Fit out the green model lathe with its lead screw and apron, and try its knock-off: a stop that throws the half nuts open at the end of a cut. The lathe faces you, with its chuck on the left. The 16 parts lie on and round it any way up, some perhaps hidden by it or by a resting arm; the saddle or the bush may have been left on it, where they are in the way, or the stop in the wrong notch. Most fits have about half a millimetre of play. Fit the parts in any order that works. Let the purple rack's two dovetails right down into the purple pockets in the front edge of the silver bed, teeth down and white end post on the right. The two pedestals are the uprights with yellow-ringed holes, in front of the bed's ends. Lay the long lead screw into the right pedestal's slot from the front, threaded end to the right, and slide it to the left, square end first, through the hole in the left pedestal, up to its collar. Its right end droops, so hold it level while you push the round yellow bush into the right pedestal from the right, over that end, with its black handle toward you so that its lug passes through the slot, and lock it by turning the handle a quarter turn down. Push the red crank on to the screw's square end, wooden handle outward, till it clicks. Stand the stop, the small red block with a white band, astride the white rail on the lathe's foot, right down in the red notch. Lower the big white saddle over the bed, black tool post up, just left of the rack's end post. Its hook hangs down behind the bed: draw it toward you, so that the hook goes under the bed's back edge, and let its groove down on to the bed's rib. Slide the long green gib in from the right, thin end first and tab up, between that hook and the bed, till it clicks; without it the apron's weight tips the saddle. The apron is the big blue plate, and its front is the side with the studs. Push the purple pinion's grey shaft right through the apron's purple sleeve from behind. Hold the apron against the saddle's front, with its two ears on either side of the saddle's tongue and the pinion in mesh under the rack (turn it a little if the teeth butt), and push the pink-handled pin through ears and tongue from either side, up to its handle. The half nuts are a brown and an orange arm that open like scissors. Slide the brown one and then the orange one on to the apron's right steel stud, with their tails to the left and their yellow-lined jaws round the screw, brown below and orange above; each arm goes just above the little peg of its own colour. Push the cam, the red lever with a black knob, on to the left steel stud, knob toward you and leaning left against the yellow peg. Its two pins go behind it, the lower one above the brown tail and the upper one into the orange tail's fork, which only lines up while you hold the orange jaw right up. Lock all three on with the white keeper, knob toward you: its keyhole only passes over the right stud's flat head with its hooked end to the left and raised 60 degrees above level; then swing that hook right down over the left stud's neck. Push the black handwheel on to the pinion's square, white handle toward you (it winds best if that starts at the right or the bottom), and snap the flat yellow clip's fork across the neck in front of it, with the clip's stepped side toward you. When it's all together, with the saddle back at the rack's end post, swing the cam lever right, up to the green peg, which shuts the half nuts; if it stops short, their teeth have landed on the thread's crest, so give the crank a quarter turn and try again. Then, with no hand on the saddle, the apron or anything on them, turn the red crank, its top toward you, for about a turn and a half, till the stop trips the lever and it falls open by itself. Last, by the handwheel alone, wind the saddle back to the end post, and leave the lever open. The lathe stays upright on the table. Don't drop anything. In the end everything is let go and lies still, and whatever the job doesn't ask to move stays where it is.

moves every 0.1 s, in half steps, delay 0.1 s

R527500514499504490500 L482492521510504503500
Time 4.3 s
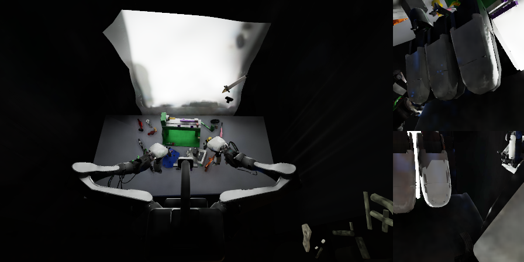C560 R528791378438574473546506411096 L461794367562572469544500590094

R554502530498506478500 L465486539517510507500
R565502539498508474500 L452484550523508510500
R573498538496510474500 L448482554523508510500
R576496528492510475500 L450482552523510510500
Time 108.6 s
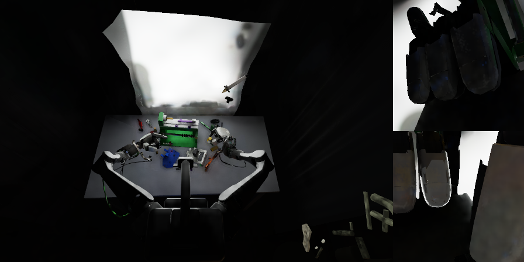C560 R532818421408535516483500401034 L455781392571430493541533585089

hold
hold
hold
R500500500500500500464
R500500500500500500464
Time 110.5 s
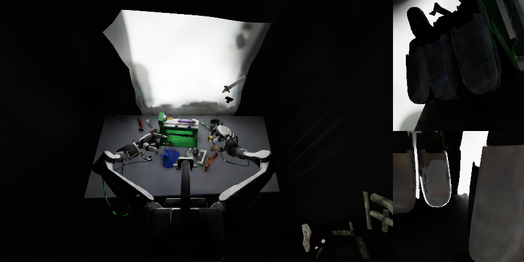C560 R534808415406533505495500400020 L455781392571430493541533585089

R547500462502480494490
R545498463504480496490
R544494453502474500490
R541498463502480496490
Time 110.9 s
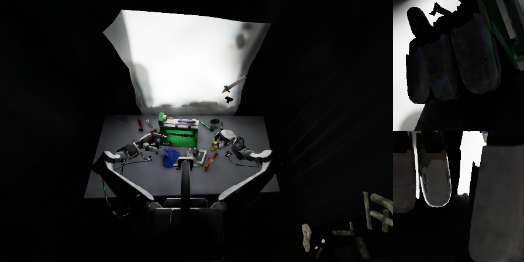C560 R541809404407533487514499401020 L455781392571430493541533585089

R545500463502480496490
R542496453502474500490
R537498463504478498490
R539500463502478498490
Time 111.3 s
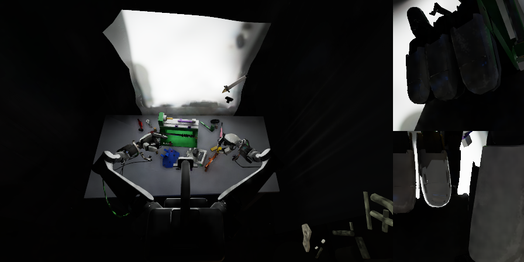C560 R549810395411535472529499404020 L455781392571430493541533585089

R540498451502472500490
R533500460502478498490
R531504466502480498490
R525506466502480500490
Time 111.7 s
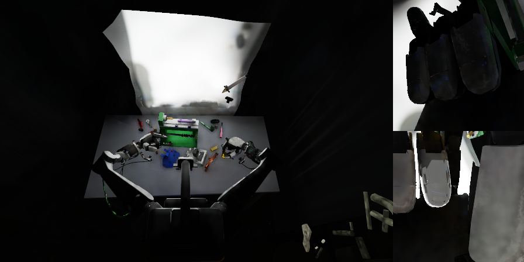C560 R555809387416535459544500410020 L455781392571430493541533585089

R525508468502482500490
R513516485502492502490
R504522498
R500524502
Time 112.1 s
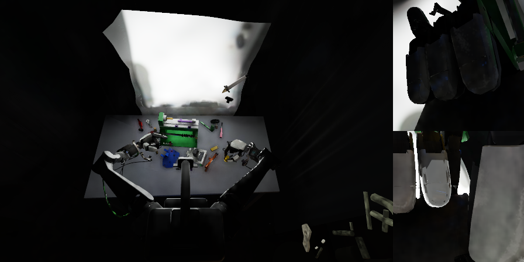C560 R558812383419535452551500414020 L455781392571430493541533585089

R500520502
R500516502
R500510502
R500510502
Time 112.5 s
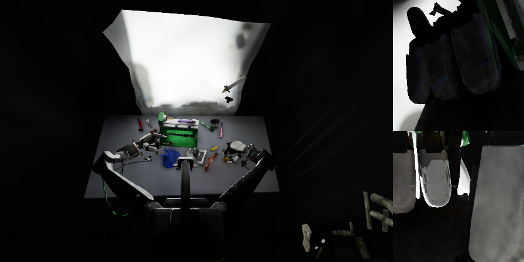C560 R558816383419535452551500414020 L455781392571430493541533585089

R500510502
R500514502
R500508502
R500504502
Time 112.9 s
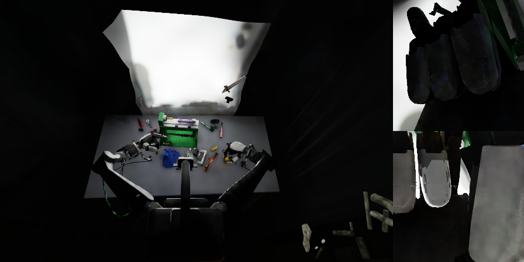C560 R558818383419535452551500414020 L455781392571430493541533585089

hold
hold
hold
R500500502500500500522
R500500502500500500522
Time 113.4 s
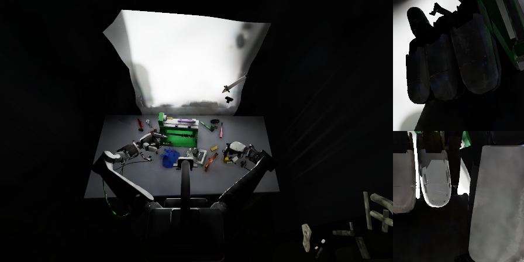C560 R558818383419535452551500414021 L455781392571430493541533585089

R500500502500500498518
R500500500500500500510
R500498500500500500507
R500500500500500500506
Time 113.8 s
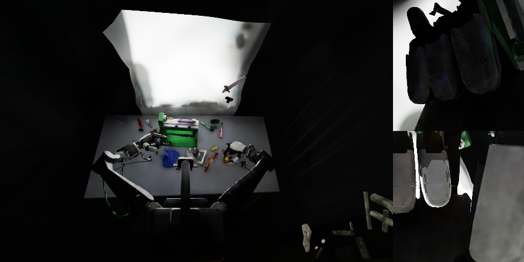C560 R558818383419535452551500414031 L455781392571430493541533585089

R500500500500500500505
R500500500500500500505
R500500500500500500505
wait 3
R498484500
R496470500
R498446500
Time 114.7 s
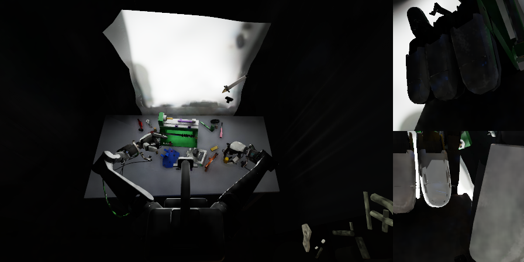C560 R558816383419535453551500414032 L455781392571430493541533585089

R500430502
R506450500500514500500
R512478499500528500500
R511500489498534500500
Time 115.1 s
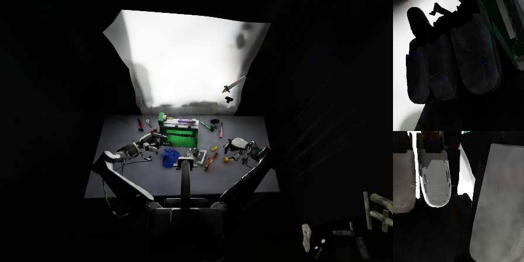C560 R559806385415536462541503409032 L455781392571430493541533585089

R506506480496534502500
R503504482496536502500
R505502484498536502500
R505500486498534502500
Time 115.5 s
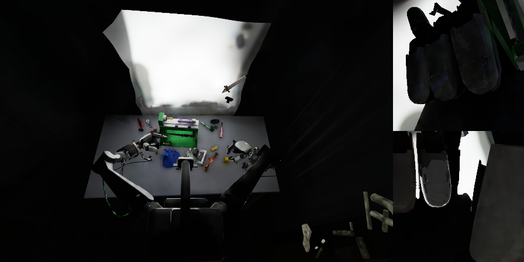C560 R562807384408536485517502401032 L455781392571430493541533585089

R503502484498534502500
R503504486498536502500
R503504486498536504500
R501504486498536504500
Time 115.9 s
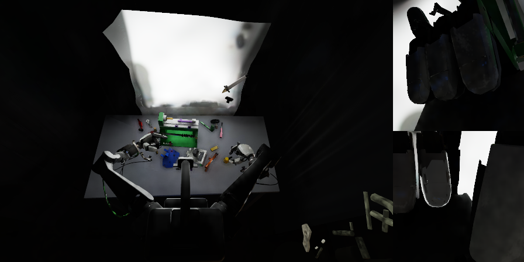C560 R564808383407536510491503400032 L455781392571430493541533585089

R499504488498536504500
R493502489498520504500
R491500491498506504500
R496498498
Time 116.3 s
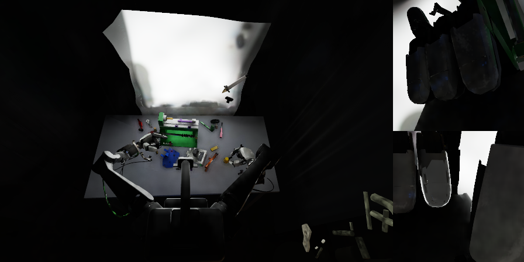C560 R564809381409535524475501403032 L455781392571430493541533585089

hold
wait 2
R490516503
R483528507
R480532504
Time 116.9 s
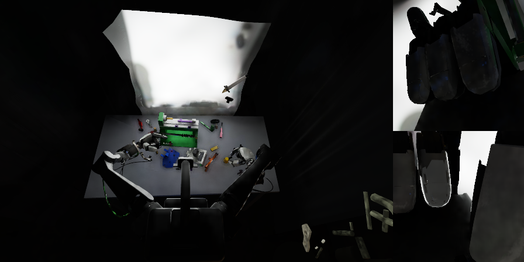C560 R563810382409535525475502403032 L455781392571430493541533585089

R484530503
R486522503
R490518503
R492516503
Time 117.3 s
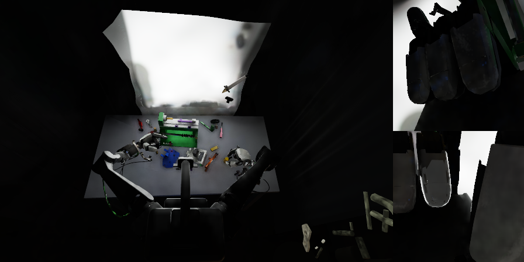C560 R560814382409534524475502403032 L455781392571430493541533585089

R492516503
R492514503
R492514501
R496512502
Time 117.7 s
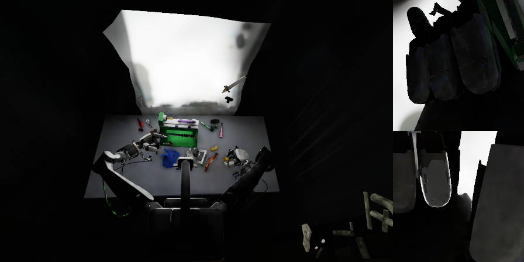C560 R558817383409534524475502403032 L455781392571430493541533585089

R498506502
hold
hold
hold
R502502500500498498466
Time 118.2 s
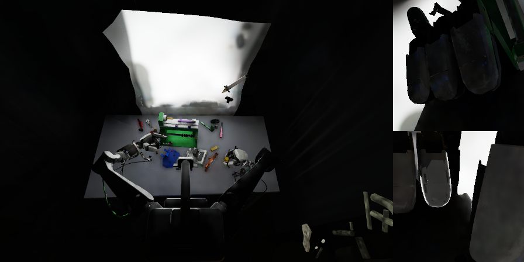C560 R558817383409534524475501403032 L455781392571430493541533585089

R502502500500498500466
R502502500500500500481
R500502500500500500484
R498500498500500500484
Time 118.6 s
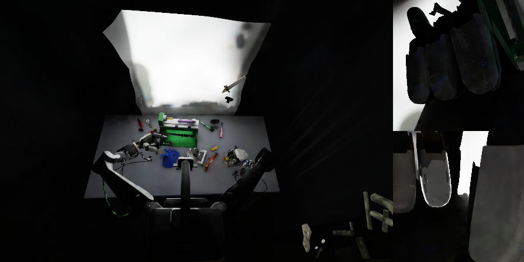C560 R558817383409534524475502403021 L455781392571430493541533585089

R498500498500500500484
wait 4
R498472498 L530482496500516496500
R496444498500498502490 L559462495498530494500
R488440499506488498490 L572458498501536490500
R484448503511482491490 L572468500501536490500
R488470503508488495490 L546488502502522494500
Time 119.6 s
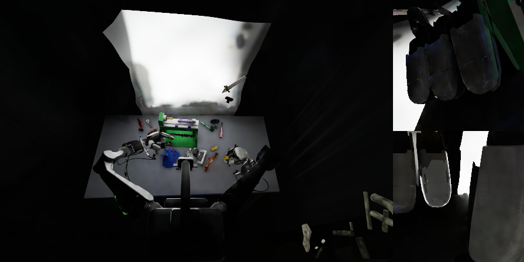C560 R556809383409537519482505402021 L467775389564426478562533571089

R478484500510482495490 L550500500503522492500
R472492500515472489490 L560508497499530492500
R468488501519468489490 L575520496499536492500
R473488506521470490490 L579528494499536490500
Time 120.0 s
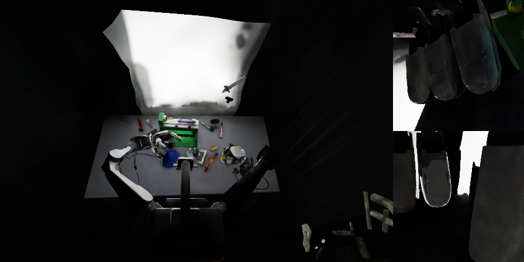C560 R550807381409541505500513401021 L477776388555423467576530557089

R483490507515482493490 L556526498501524492500
R481490507514480495490 L530514500502510496500
R476490504519474491490 L508504503
R474488504525470490490
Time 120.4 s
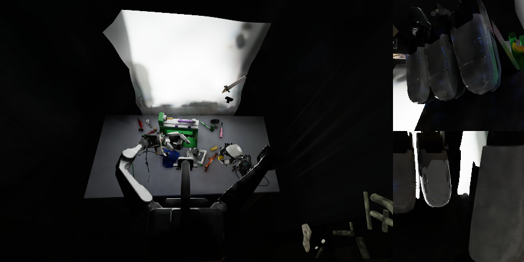C560 R545806381412547494519523405021 L484779388549422461583528548089

R476486504525470492490
R477486506525470492490
R477486508527472490490
R479488508527472492490
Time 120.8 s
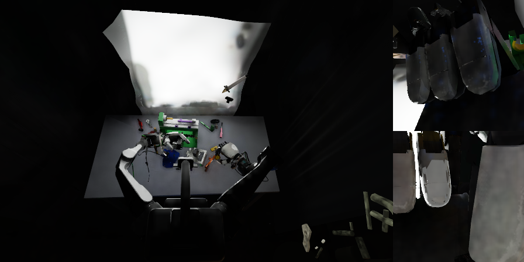C560 R540804381418555484541536416021 L484779388549422461583528549089

R479488506527472492490
R483490509529472492490
R483488509529474492490
R485490511529474492490
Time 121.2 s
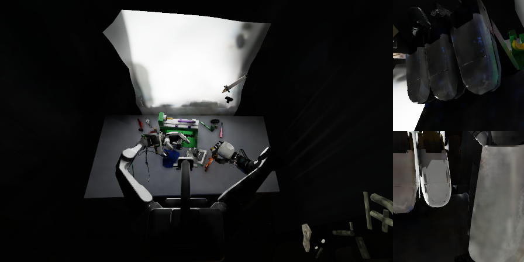C560 R536803381426563478559547435021 L484779388549422461583528549089

R483490509529474492490
R487490511529474492490
R487492509529474492490
R491494511531474492490
